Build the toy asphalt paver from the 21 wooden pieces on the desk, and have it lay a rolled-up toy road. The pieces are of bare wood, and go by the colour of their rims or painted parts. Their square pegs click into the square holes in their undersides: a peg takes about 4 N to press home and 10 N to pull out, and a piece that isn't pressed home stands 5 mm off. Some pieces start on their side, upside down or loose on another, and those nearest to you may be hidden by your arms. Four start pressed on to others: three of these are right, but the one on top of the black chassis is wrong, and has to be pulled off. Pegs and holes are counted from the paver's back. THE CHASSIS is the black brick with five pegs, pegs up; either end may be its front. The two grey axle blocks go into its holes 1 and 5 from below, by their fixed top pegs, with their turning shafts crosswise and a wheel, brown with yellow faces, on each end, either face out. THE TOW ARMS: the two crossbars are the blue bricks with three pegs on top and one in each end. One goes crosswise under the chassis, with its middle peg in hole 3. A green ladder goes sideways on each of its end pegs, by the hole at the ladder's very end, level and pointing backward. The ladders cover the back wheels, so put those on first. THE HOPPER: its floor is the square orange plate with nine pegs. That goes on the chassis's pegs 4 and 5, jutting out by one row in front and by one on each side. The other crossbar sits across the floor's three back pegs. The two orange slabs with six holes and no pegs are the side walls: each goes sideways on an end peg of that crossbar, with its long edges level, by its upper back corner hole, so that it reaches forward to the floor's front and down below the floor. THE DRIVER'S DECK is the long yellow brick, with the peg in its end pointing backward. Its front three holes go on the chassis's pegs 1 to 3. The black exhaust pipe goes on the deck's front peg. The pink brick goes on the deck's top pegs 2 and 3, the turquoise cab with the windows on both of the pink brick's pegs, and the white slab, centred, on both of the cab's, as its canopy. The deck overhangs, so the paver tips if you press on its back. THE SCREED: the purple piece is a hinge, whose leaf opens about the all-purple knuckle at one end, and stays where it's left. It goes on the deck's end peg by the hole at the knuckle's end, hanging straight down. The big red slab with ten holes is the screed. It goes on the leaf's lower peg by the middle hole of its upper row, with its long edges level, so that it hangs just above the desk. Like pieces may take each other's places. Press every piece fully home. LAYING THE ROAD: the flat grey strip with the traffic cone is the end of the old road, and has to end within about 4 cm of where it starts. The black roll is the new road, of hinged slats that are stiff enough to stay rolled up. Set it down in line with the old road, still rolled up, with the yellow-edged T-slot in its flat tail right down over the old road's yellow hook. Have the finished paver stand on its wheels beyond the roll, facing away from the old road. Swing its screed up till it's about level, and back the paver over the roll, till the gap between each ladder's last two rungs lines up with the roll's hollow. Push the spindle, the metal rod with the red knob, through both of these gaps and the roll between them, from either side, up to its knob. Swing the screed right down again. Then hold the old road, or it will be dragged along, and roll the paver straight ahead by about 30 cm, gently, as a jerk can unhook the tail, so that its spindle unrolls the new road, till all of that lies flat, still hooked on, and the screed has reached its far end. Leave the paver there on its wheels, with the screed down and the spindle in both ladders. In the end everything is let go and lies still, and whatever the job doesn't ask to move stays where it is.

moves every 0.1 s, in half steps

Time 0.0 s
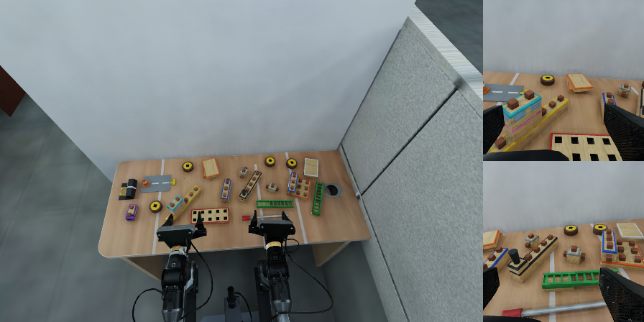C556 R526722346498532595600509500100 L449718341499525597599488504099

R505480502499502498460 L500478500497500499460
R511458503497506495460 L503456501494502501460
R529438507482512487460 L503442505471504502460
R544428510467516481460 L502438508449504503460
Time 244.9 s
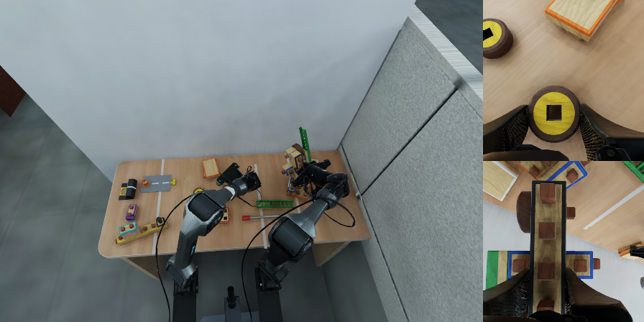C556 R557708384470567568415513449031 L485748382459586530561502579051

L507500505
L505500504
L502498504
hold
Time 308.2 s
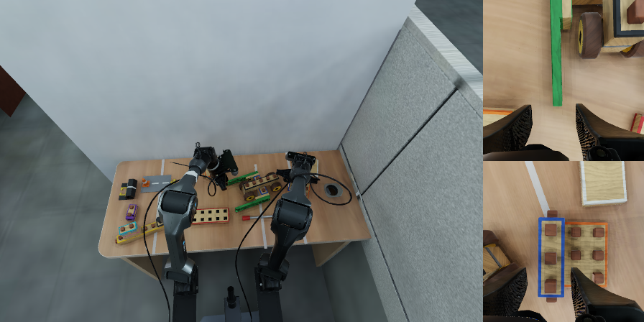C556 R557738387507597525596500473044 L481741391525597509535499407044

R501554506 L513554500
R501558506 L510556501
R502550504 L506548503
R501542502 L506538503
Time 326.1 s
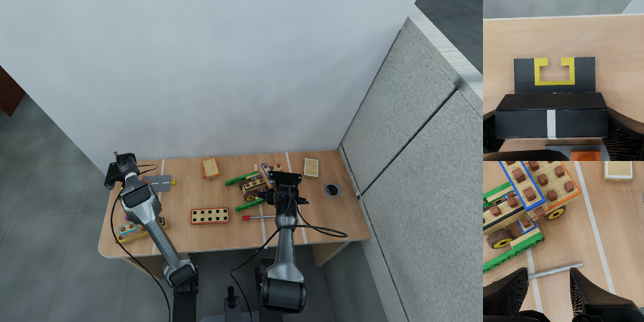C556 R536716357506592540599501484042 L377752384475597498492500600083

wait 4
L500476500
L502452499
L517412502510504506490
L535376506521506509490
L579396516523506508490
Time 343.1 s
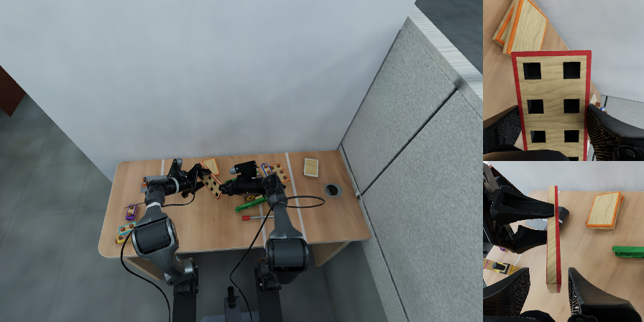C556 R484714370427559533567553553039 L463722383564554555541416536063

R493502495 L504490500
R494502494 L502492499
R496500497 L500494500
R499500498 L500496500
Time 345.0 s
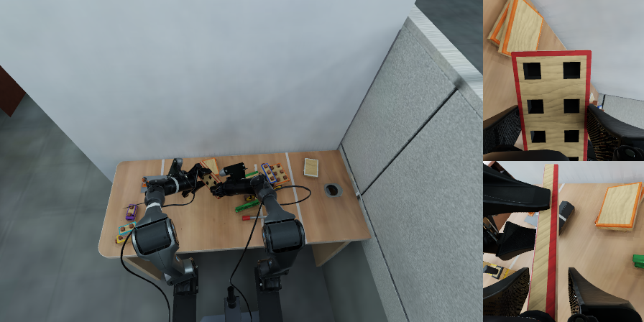C556 R473724373425559529563554555039 L464721383564553555541415534063

R500498504
R500498504
R500500504
hold
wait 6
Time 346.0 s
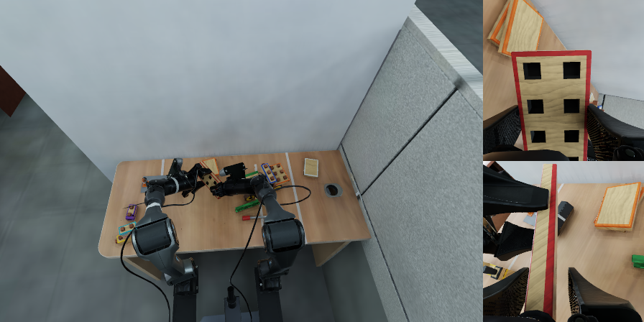C556 R473724373425559529564554555039 L464721383564553555541415534063

R501498502503500501461
R500498500500500500461
R500498500500500500476
R502500499500502500485
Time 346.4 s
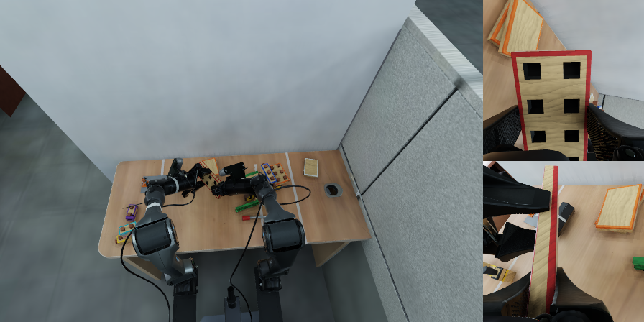C556 R473724373424558530563554556016 L464721383564553555541415534063

R502500499500502500485
R502500499500500500485
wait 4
L500500500500498500523
L500500500500500500523
L500500500500498500519
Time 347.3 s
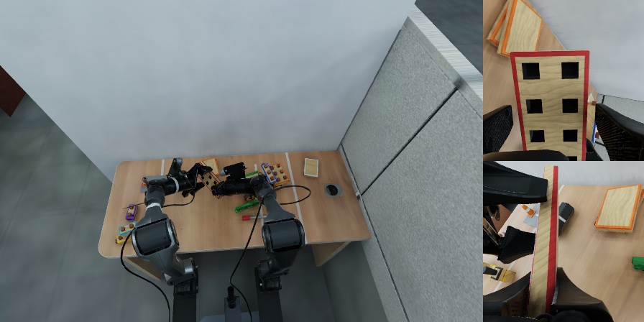C556 R473724373425559530564553556016 L464721383564553556540415534082

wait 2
L499504498
L497504499
L497504499
L499504498
L484490484
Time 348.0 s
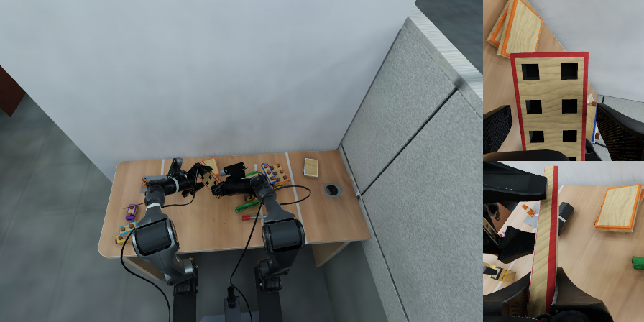C556 R473724373425559530564553556016 L463721383564553556540415534084

L469476472
L452464444489486488500
L446462422479474477500
R496498497483510507490 L462480414463450457500
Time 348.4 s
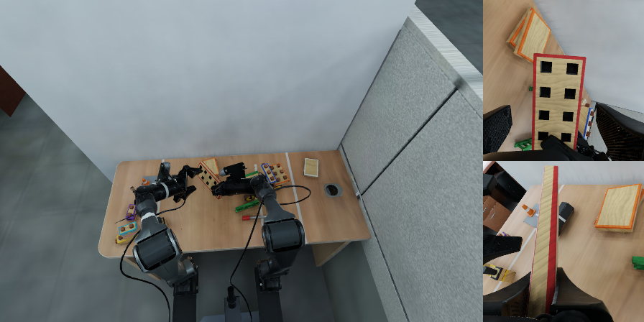C556 R473724373425559530564554555016 L455715375559551562529415543084

R494494497468520513490 L482498416452434442500
R490490494438540524490 L494512421446422434500
R487484493417552531490 L496512425446418429500
R485480494405560538490 L491512430447414431500
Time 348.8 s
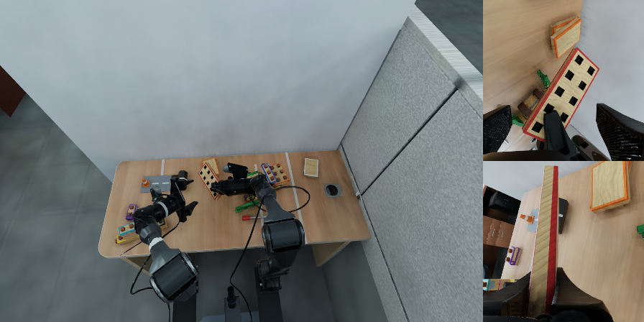C556 R473723372424559527564575518016 L453716361548551571476430567084

R484478495400562538490 L488514432446412434500
R483480493398562539490 L490520435445416437500
R482480496398564539490 L491526437445420437500
R482482496398564539490 L501536477462450455500
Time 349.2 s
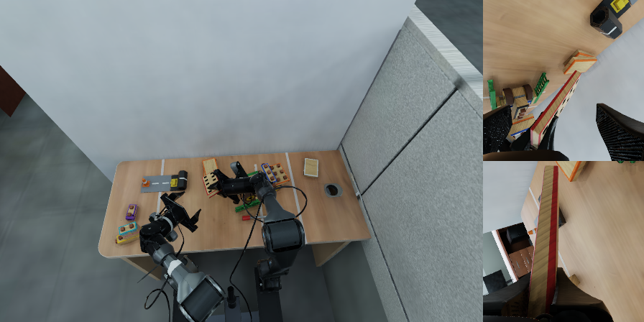C556 R471721370421557523542578454016 L452717351533557575427465559084

R481480499398564542490 L515544515478478471500
R481478499398564542490 L515534524490496490500
R482480496398564542490 L502520517495498496500
R483482493396566543490 L499508507
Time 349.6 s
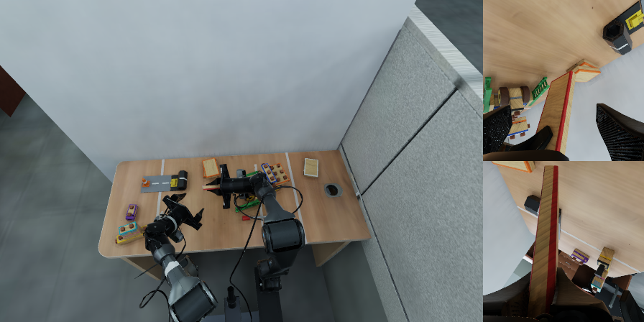C556 R469719370418552523508551414016 L454721353532559574421473556084

R482482492396566543490 L501506502
R482480492396566543490 L503506501
R484482495395566541490 L503506501
R487486498412556534490 L503504501
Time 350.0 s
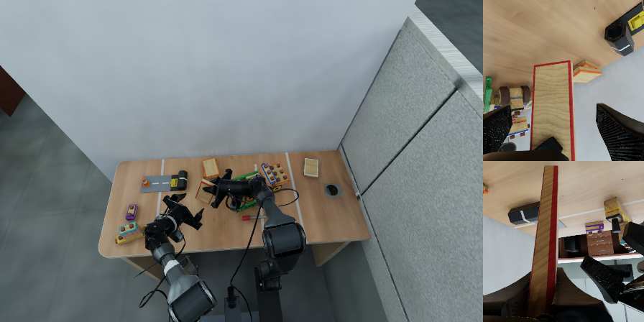C556 R466716367416547526465488407016 L454722353533560573421475556084

R491490500427546528490
R495494503457528517490
R497496504478516510490
R499498503490508503490
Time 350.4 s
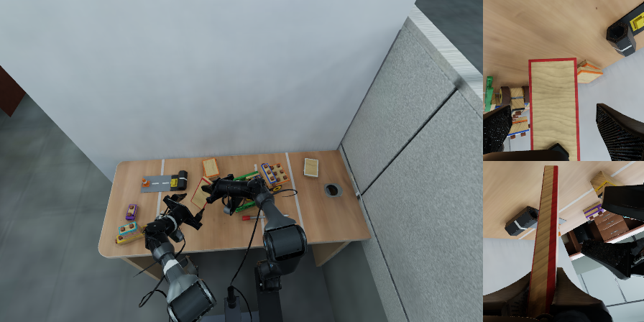C556 R465715367416546527454465418016 L454722354533560573421475556084

R499498503495506503490
R499500503496504502490
hold
hold
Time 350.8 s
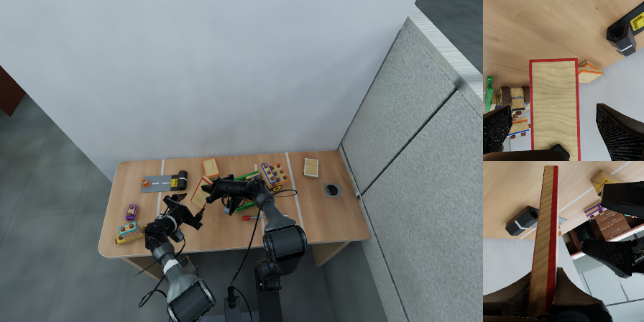C556 R465715367416546528453464419016 L454722353533560573421475556084

hold
L503504505502498499500
L507510510
L513518520504498498500
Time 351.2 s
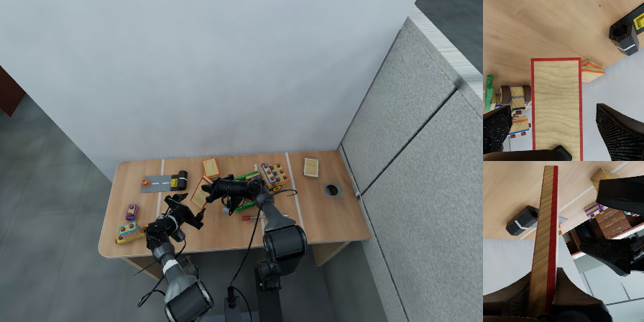C556 R464715367416546528453463420016 L455723354534559573421476556084

L516524530505498497500
L517528536
L517528539
L513522532
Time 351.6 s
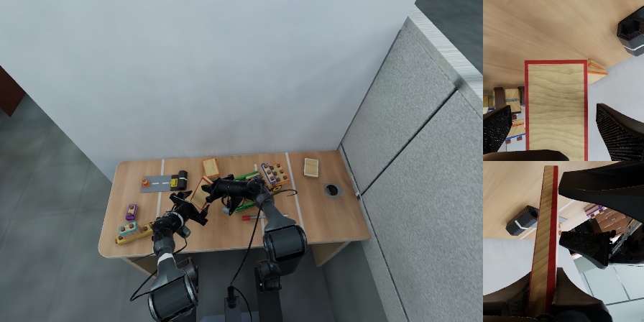C556 R464715367416546528453463420016 L458728360534557574420477555084

L509518525
L503510514
L502504508
hold
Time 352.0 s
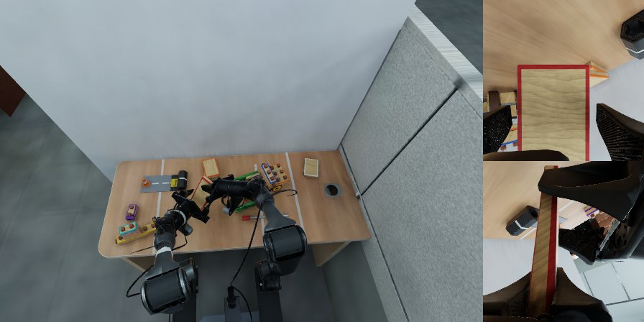C556 R464715367416546528453463420016 L459730363534558574419477554084

hold
L502500499501502502460
L502500499501502502460
L502500499500502500460
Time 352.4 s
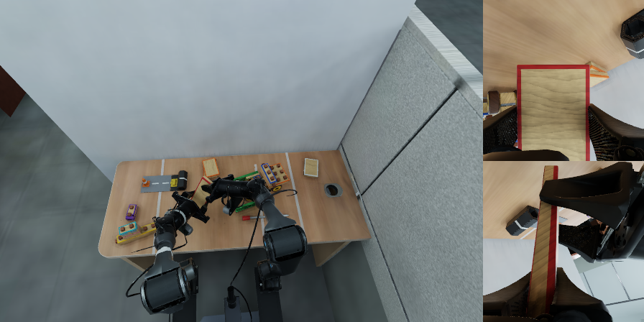C556 R464715367416546528453463420016 L459730363534558574420476555063

L500500500500500500460
L502500499500500500460
L502500499500500500460
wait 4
R500500500500500500523
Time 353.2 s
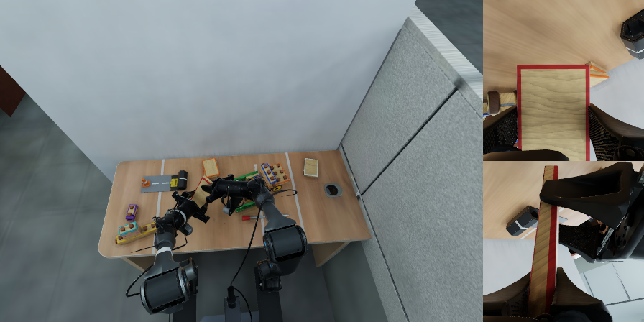C556 R465715367416546529453463420018 L459730363533558574420476554063

R500498500500500500523
R500498500500500500518
L496496502
L496496502
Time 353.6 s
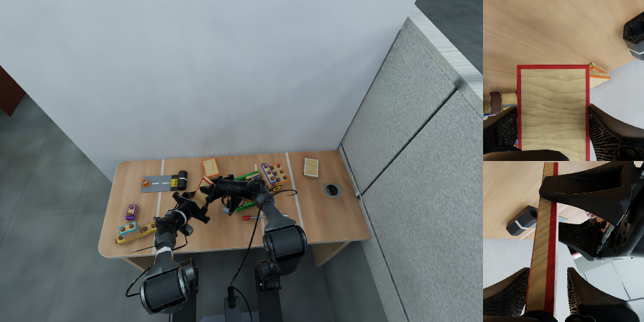C556 R465715367416546529453463420037 L459731362534558574420477555063

L496496502
L498496501
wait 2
R519488494
R541478487
R577460474501504497500
R603448464503506496500
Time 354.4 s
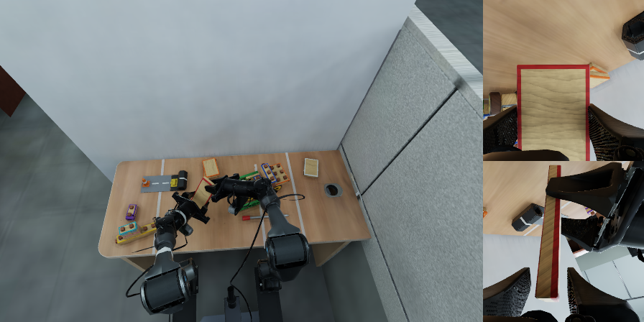C556 R472709365416545531451464421037 L459731362533558574420476555063

R604466457521496475500 L488500502497506506490
R592490455538484457500 L471500502492510515490
R575518462555464438500 L436506500481520533490
R566530471566450428500 L410514497468526547490
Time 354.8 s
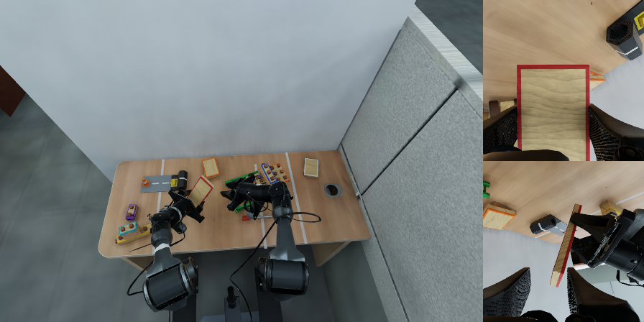C556 R486708359424557533455491411037 L453730363531565569426470561063

R566532480569440422500 L382518496458534561490
R571532484570436419500 L365522491453538569490
R577526488564432417500 L354522491451540572490
R583524489562430416500 L351522490450540575490
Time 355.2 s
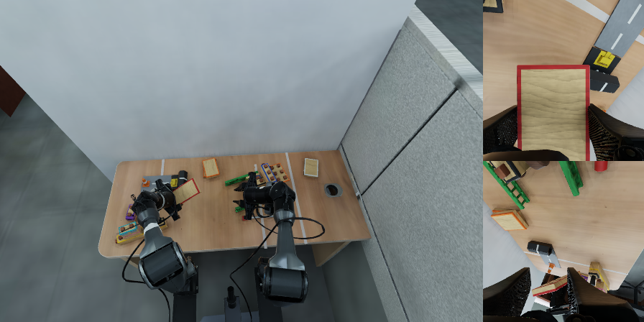C556 R496712357439572533488532406037 L434731363518585549451465579063

R591516492556428415500 L349522491451540577490
R596512493552426412500 L349518494451540577490
R603504496545424412500 L350516497451542577490
R607496496542422409500 L350512500452542576490
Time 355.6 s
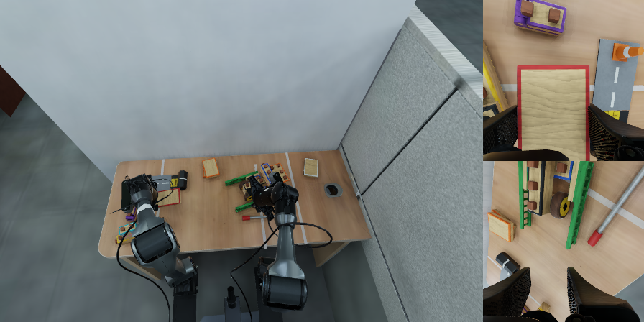C556 R511714355465587535551549429037 L407733361483597519488479597063

R612486496534422408500 L391528500464532556490
R616480496530422404500 L431542503478522535490
R616482501520424407500 L471534509493512517490
R616484503514428408500 L491522512499508507490
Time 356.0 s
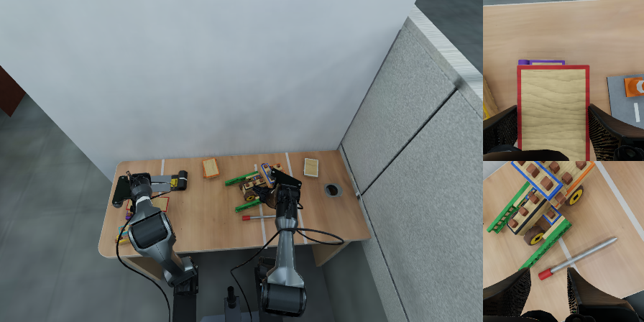C556 R526713354489592538588526462037 L396737361466594509501491600063

R582510517507452437500 L499512510
R549532528501474465500 L502510508
R525530525501492486500 L502510508
R512522514500496496500 L502510508
